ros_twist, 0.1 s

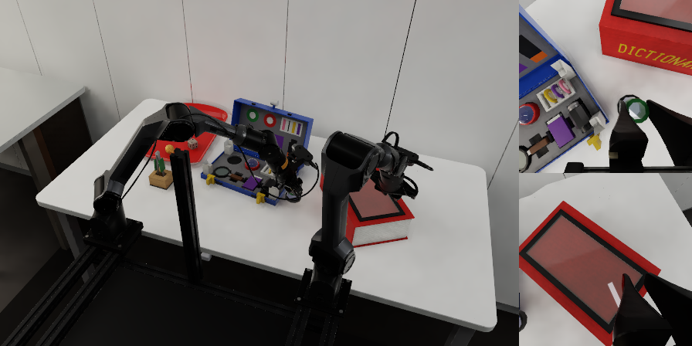R 308 -420 152, 47 -18 -87, -37 -93 0, 25. L 310 -138 91, 34 -32 -89, -69 -72 -1, 36. Camera -697 -347 991, 74 24 -63, 31 -95 1

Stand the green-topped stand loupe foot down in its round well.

right_twist: {linear: {x: 0.000, y: 0.000, z: 0.000}, angular: {x: 0.00, y: 0.00, z: 0.00}}
right_gripper: {position: 0.025}
left_twist: {linear: {x: 0.163, y: 0.149, z: 0.104}, angular: {x: 0.03, y: 0.07, z: 0.87}}
left_gripper: {position: 0.024}
